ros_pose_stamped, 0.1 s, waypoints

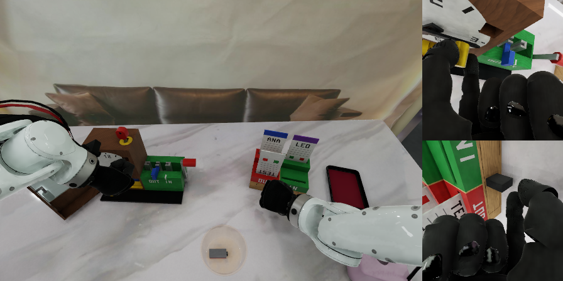R 476 -209 35, 12 -18 -98, -85 -53 -1, 1, tips 7 -152 175, 10 -156 167, -8 -135 90, 7 -131 85, 13 -128 73. L 527 255 140, 73 37 -58, -5 -82 -57, 13, tips -18 147 178, -18 164 168, -19 137 89, -7 134 77, 6 123 69. Camera 169 -13 617, 71 0 -70, -1 -100 -1
right_pose: {position: {x: 0.4758, y: -0.2094, z: 0.0347}, orientation: {x: 0.869, y: -0.483, z: 0.094, w: 0.049}}
right_gripper: {position: 0.0013}
right_thumb: {thumb_x: 0.0070, thumb_y: -0.1524, thumb_z: 0.1754}
right_index: {index_x: 0.0097, index_y: -0.1565, index_z: 0.1672}
right_middle: {middle_x: -0.0081, middle_y: -0.1352, middle_z: 0.0903}
right_ring: {ring_x: 0.0066, ring_y: -0.1314, ring_z: 0.0852}
right_little: {little_x: 0.0132, little_y: -0.1278, little_z: 0.0732}
left_pose: {position: {x: 0.5274, y: 0.2553, z: 0.1395}, orientation: {x: -0.878, y: 0.140, z: -0.371, w: 0.267}}
left_gripper: {position: 0.0133}
left_thumb: {thumb_x: -0.0183, thumb_y: 0.1467, thumb_z: 0.1778}
left_index: {index_x: -0.0182, index_y: 0.1644, index_z: 0.1679}
left_middle: {middle_x: -0.0186, middle_y: 0.1371, middle_z: 0.0887}
left_ring: {ring_x: -0.0072, ring_y: 0.1336, ring_z: 0.0775}
left_little: {little_x: 0.0062, little_y: 0.1233, little_z: 0.0689}

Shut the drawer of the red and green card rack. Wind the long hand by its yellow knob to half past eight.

right_pose: {position: {x: 0.4349, y: -0.2115, z: 0.1063}, orientation: {x: 0.869, y: -0.483, z: 0.092, w: 0.047}}
right_gripper: {position: 0.0240}
right_thumb: {thumb_x: -0.0006, thumb_y: -0.1447, thumb_z: 0.1811}
right_index: {index_x: 0.0060, index_y: -0.1668, index_z: 0.1748}
left_pose: {position: {x: 0.5277, y: 0.2677, z: 0.1124}, orientation: {x: -0.877, y: 0.138, z: -0.374, w: 0.270}}
left_gripper: {position: 0.0050}
left_thumb: {thumb_x: -0.0184, thumb_y: 0.1468, thumb_z: 0.1778}
left_ring: {ring_x: -0.0073, ring_y: 0.1336, ring_z: 0.0774}
